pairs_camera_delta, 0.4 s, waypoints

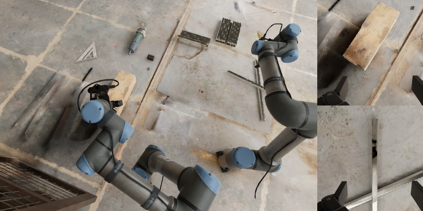R 676 -292 1212, -7 33 94, 51 -80 32, 88. L -254 -6 907, -9 -10 99, 98 -18 7, 88. Camera 1269, 0 -37 -93

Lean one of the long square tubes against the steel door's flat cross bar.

R: position x=+42 y=+62 z=+97 rotation rx=-12.7 ry=+17.6 rz=-5.1
